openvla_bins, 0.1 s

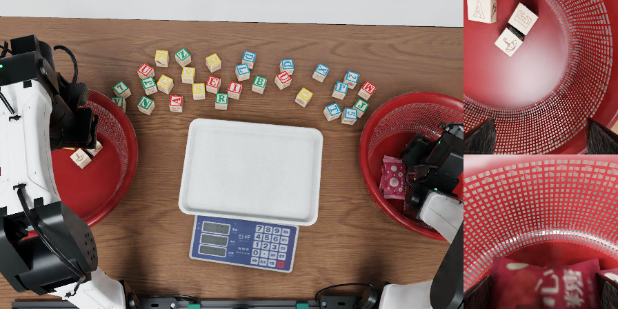R 465 -18 911, 44 -44 79, 83 53 -16, 69. L -303 -22 773, -3 36 93, 100 0 4, 62. Camera 913, 4 -35 -94

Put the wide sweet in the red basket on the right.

129 129 135 127 128 128 158 128 128 128 128 128 128 158
